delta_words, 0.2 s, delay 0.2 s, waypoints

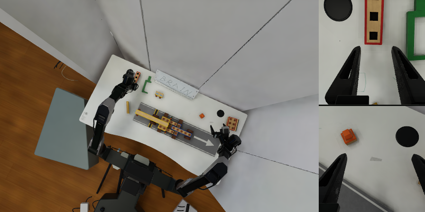R 427 1317 -8, -14 59 79, 99 7 12, 94. L -198 1336 321, 19 87 46, 93 -1 -37, 46. Camera 1430, 0 99 11, 100 0 0

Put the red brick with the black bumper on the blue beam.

R right 63 down 10 away 1 tipnear 4 cw 10 tipright 2 open 1 L left 2 down 17 away 6 cw 1 open 1
